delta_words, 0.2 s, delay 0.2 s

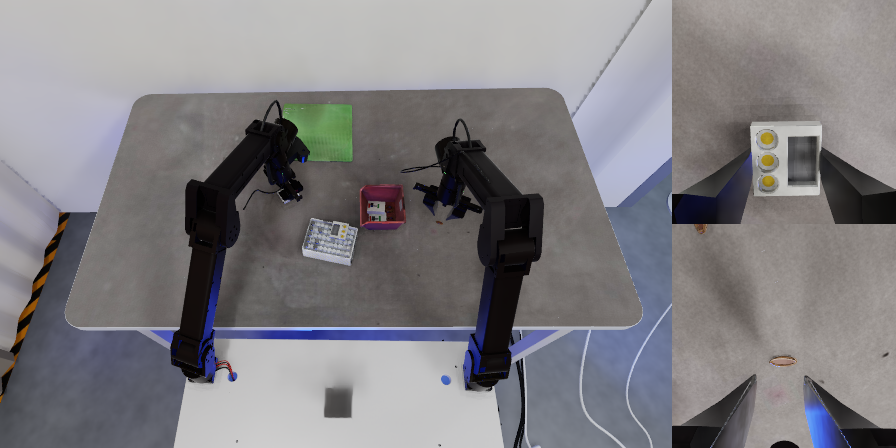R 255 927 545, 1 100 -1, 89 -1 -46, 31. L -153 934 625, 9 100 3, 54 -2 -84, 42. Camera 968, -2 87 49, 100 2 0

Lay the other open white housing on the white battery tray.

R right 0 close 1 L right 68 up 30 near 88 tipaway 1 ccw 24 tipleft 1 close 7
